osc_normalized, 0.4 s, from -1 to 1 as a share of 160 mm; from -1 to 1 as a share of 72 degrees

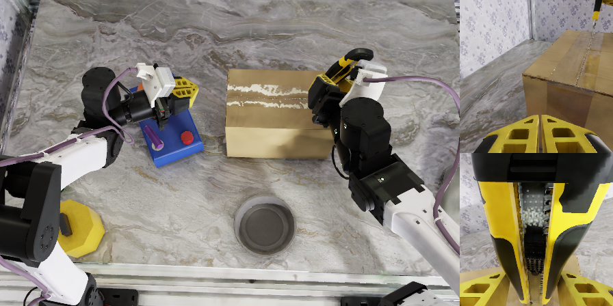R 394 -160 244, 94 13 -31, 1 -94 -34, 35. L 413 103 171, 41 -90 -14, -91 -42 0, 0. Camera -3 -5 935, 35 3 -94, 4 -100 -2

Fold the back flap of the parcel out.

[0.001, -0.114, 0.003, 0.000, 0.000, 0.000, 1.00, 0.000, 0.000, 0.000, 0.000, 0.000, 0.000, 1.00]
